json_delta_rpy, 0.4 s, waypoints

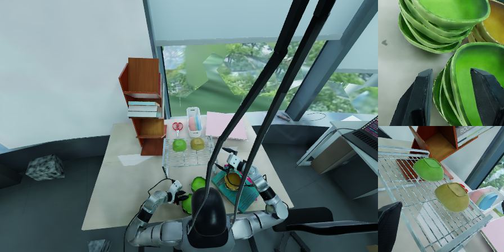R 323 -112 285, 65 75 -14, 72 -55 41, 84. L 204 76 86, 23 -81 -55, -81 -47 35, 31. Camera -115 66 1021, 67 -3 -74, -6 -100 -1

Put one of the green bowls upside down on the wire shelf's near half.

{"right": {"position": {"x": 0.0, "y": 0.1, "z": 0.1}}, "left": {"position": {"x": -0.9, "y": -0.5, "z": 0.5}, "rotation": {"roll": -0.5, "pitch": -0.4, "yaw": -0.4}, "grip": 0.35}}
